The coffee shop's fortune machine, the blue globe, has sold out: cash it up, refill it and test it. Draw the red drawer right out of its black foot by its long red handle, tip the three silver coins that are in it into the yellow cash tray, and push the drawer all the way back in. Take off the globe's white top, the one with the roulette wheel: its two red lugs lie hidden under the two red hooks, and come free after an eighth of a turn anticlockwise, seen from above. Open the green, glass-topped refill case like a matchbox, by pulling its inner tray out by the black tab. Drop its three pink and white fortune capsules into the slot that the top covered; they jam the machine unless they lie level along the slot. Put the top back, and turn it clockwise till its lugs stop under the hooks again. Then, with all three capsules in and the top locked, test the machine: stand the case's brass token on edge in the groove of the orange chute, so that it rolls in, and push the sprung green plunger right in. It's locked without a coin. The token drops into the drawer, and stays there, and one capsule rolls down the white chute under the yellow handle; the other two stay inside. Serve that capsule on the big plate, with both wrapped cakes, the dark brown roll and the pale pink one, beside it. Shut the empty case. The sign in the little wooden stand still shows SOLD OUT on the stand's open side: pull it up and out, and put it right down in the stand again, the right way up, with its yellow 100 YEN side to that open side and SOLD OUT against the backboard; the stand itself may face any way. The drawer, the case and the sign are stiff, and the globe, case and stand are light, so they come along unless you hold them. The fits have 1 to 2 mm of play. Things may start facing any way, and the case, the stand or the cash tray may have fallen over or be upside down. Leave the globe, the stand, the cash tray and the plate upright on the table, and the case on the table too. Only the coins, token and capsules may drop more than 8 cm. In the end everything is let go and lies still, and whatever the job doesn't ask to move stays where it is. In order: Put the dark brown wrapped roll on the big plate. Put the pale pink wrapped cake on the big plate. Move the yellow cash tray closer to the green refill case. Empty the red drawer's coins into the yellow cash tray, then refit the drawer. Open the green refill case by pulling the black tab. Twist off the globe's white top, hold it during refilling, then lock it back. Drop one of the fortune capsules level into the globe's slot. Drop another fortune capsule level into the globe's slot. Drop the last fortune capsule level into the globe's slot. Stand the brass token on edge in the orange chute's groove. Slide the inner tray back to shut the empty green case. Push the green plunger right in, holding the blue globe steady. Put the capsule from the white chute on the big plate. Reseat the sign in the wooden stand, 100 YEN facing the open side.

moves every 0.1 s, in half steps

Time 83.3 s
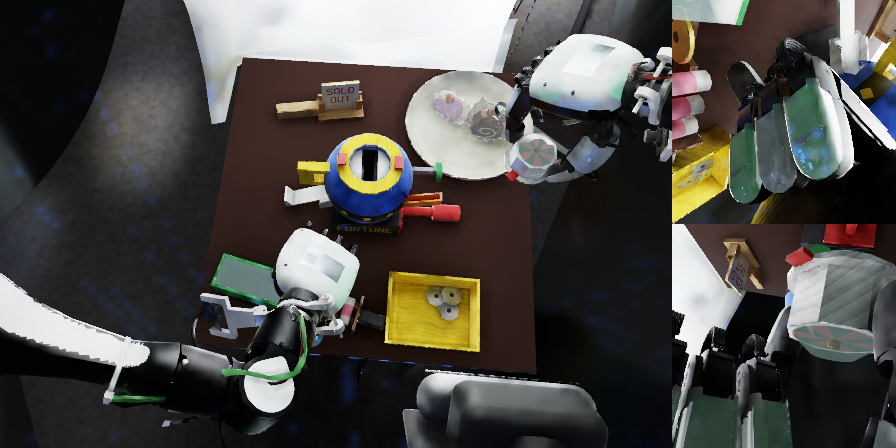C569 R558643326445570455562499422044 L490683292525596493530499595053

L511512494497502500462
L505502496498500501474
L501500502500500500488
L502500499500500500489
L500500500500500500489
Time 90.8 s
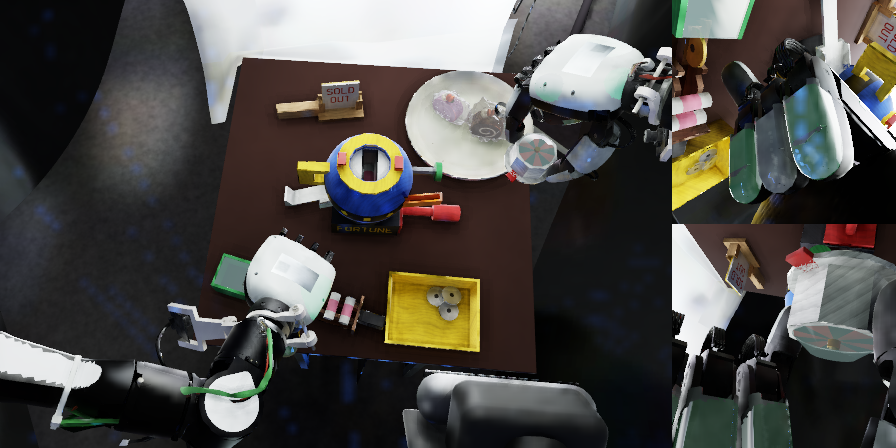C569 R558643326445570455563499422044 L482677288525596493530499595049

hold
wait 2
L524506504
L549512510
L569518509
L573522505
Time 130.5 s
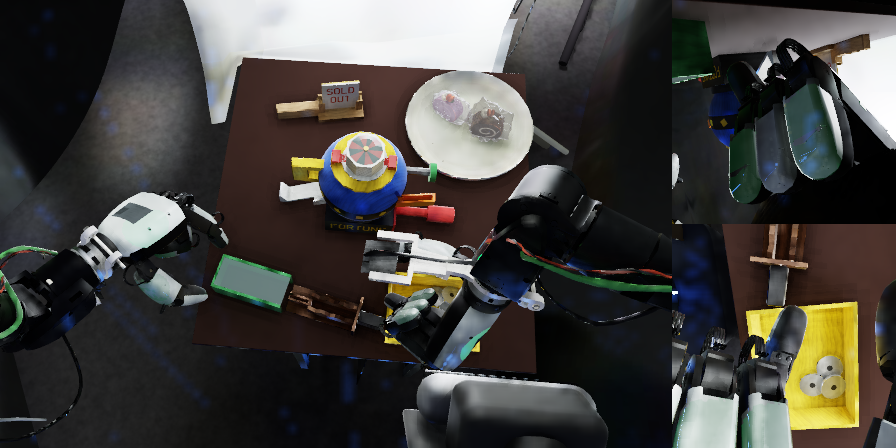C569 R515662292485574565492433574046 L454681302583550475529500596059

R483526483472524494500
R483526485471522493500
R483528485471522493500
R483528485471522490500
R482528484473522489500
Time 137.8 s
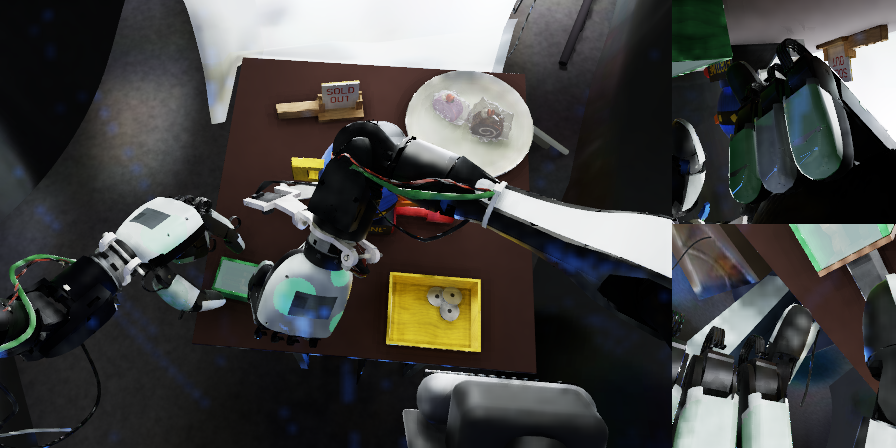C569 R486669294524596511533481593037 L460679300583549475529500596058

R517426525505518516514 L493492501
R517422525504520517511
R515448519504514512508
R516448520504514512515
R517440525504516515514
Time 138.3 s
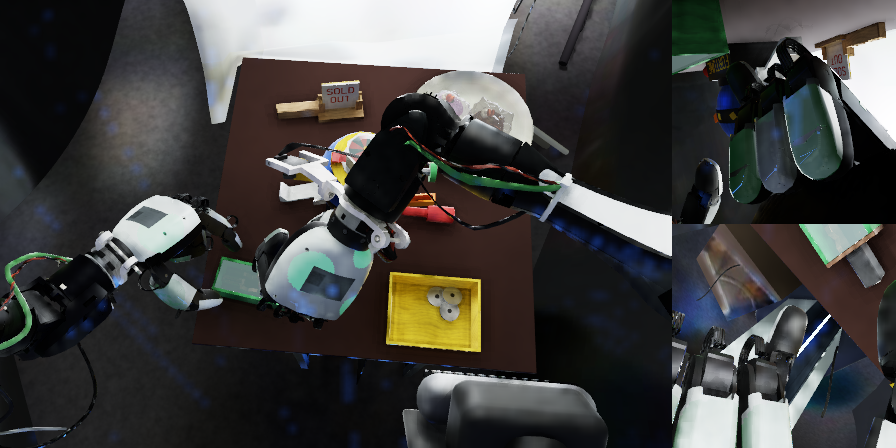C569 R489654298515598511546483587049 L459679300583550475529499596058

R518426529507518518511
R515450522504514512508
R521458529503514513514
R527454540504518517513
R529452546507520518510
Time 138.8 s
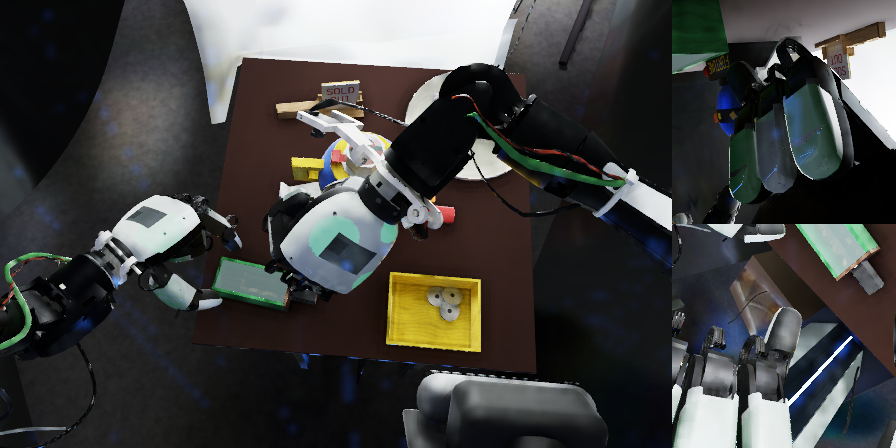C569 R492642304504599513558487580060 L459679300583550475529499596058

R538468557507522518511
R544484565505522519509
R545492566504524517508
R546504563501522514506
R538512554502518512505
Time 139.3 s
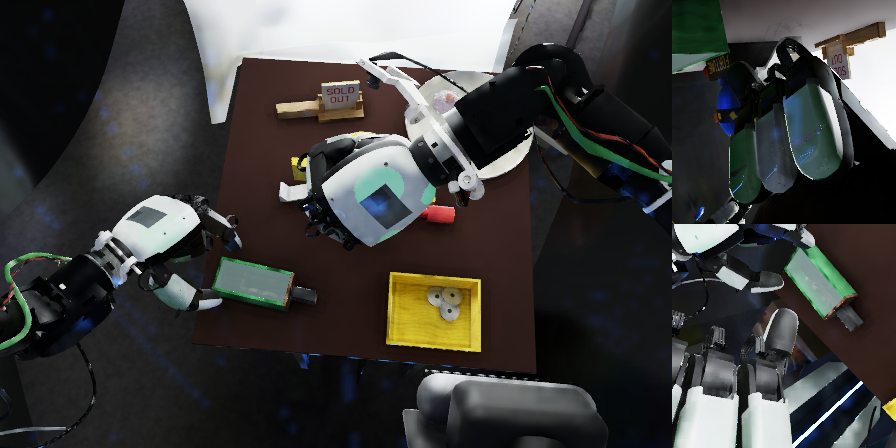C569 R500639318491598517571494570066 L459679300583550475529499596058

R534514545500514510500
R526512536502512509500
R517506525501508504500
R515506519501506504500
R512506518501506504500
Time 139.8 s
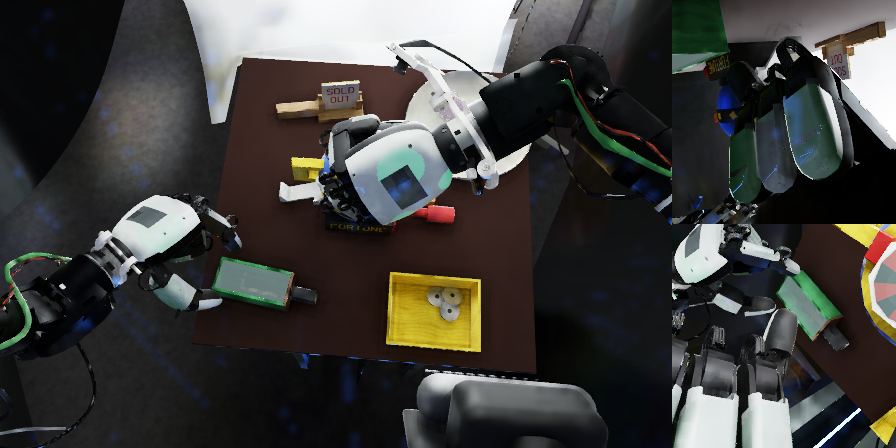C569 R504641324487597519576498565067 L459679300583550475529499596058

R513508516500506503500
R511506517501506504500
R510504515501504504500
R511506517503504503500
R510506515503504503500
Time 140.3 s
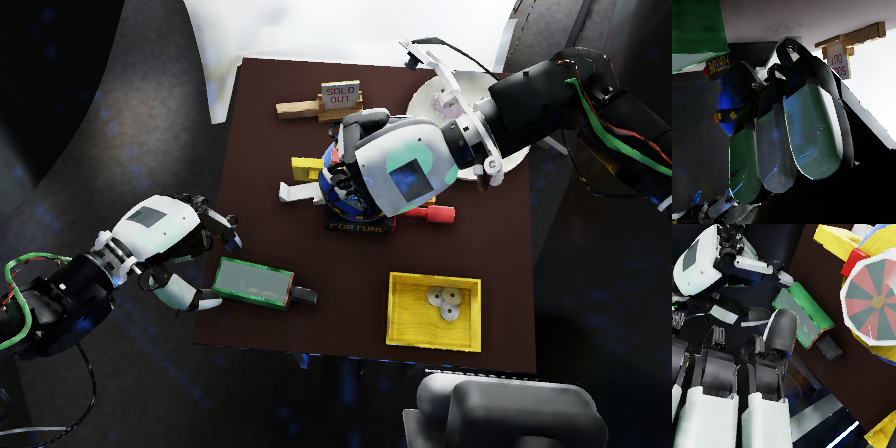C569 R506643327484597520578499563067 L459679300583550475529499596058

R508504509
R504500505
R503498503
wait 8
R505516506500498500500
R510532510500494500500
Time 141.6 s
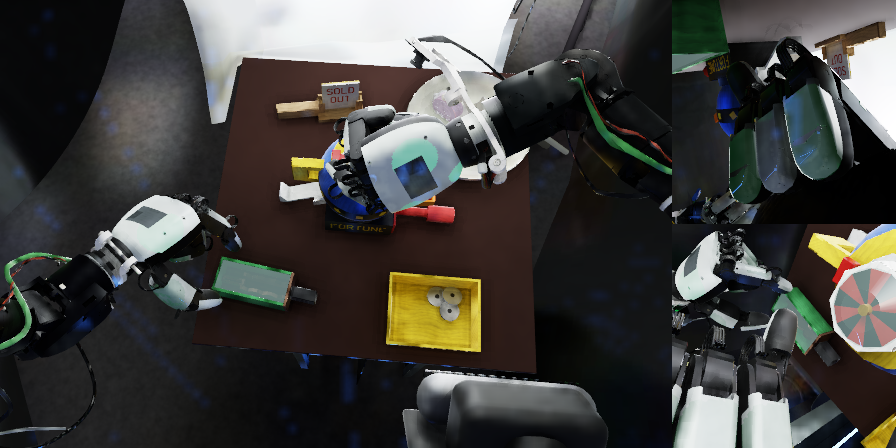C569 R508644329483596521578500563067 L459679300583550475529499596058

R508542509
R497542505
R491524502497498500460
R493512498497498500460
R495502497500498500467
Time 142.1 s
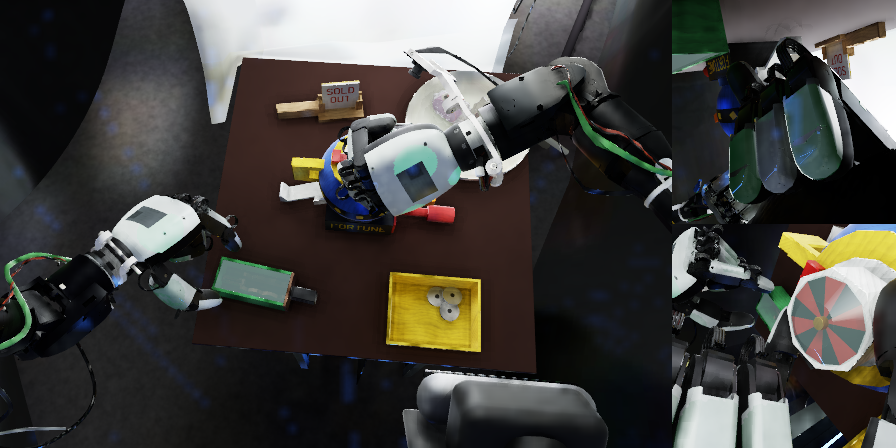C569 R508650330483597520577500564044 L459679300583550475529499596058

R497502500500498500483
R497500500500498500484
R499500498500500500484
R497484497
R497466493
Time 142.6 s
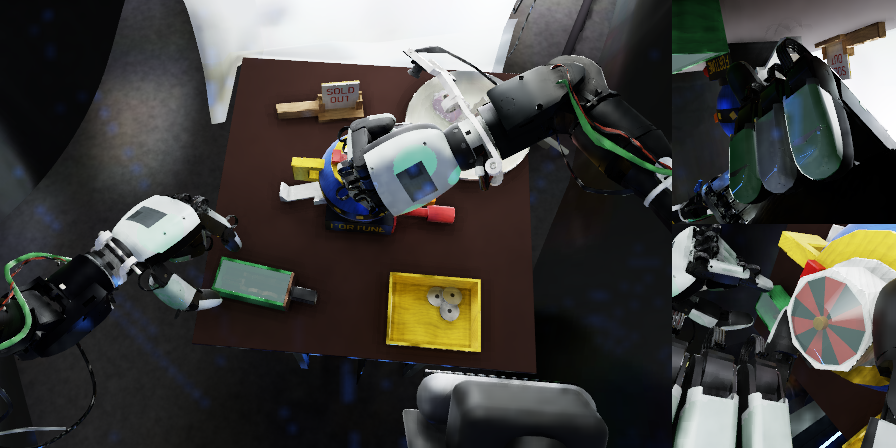C569 R508650330485597519577499564044 L459679300583550475529499596058

R491466476501496502490
R484468467504494505490
R479470468502494509490
R478478476502496509490
R482486484502498509490
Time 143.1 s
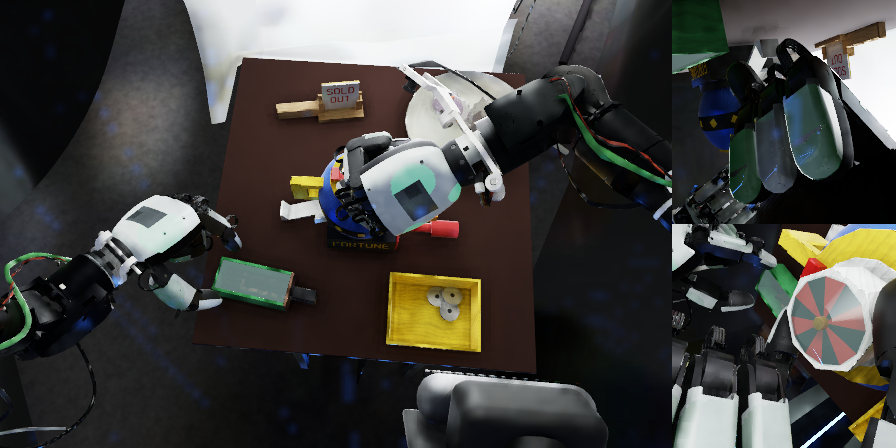C569 R507649323487597519574497567044 L459679300583550475529499596058

R486490488502500509490
R486490488501500507490
R487494493501500507490
R489498496499498506490
R490502498
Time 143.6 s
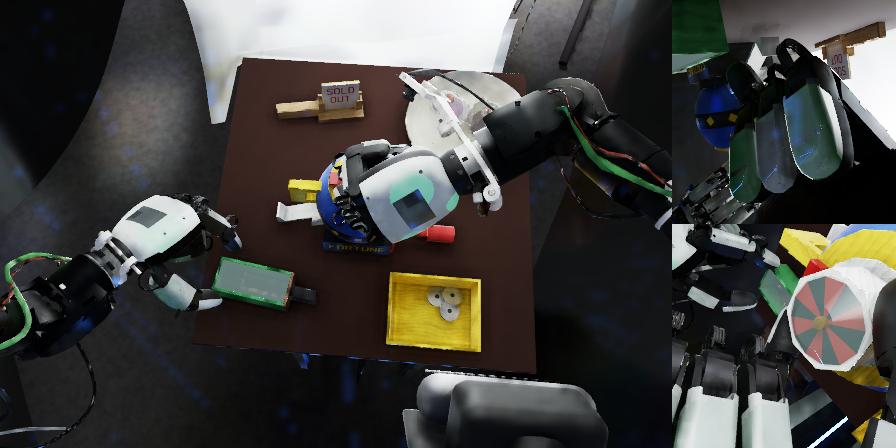C569 R507650322484597519575499566044 L459679300583550475529499596058

R490506498
R491504495500506503490
R492502496501514502490
R495500497501518502490
R496500495500516500490
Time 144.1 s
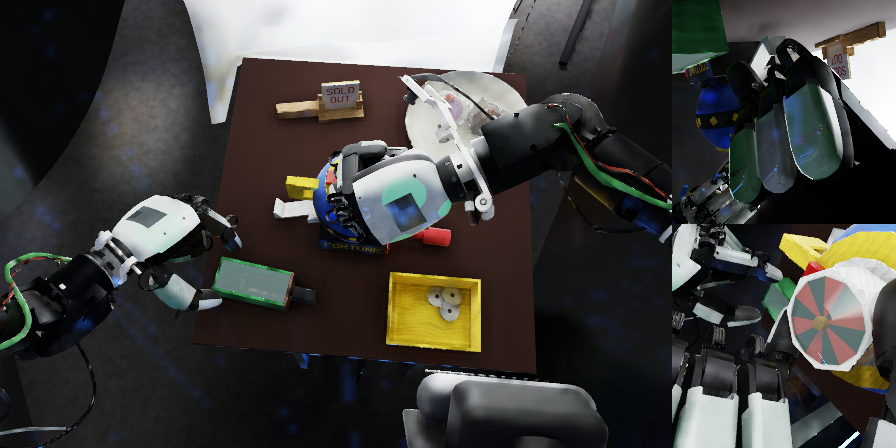C569 R506650322485596521580500559044 L459679300583550475529499596058

R497500497500510500490
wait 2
R497500497
R497500497
R497500497
R497500497
hold
